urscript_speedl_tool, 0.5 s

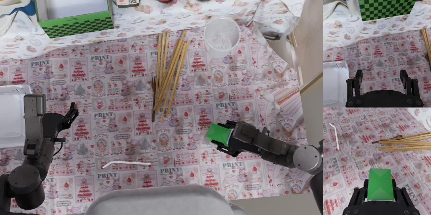R 154 1200 192, -74 58 34, 36 -9 93, 40. L -258 1090 245, 5 61 79, 100 -1 -6, 72. Camera 1309, 0 98 22, 100 0 0

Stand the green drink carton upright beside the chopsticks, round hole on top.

speedl(in_tool([0.005, 0.019, 0.036, 0.02, -0.63, -0.24]), a=5) # right
rq_move(153) # right
speedl(in_tool([0.000, 0.000, 0.000, 0.00, 0.00, 0.00]), a=5) # left
rq_move(0) # left
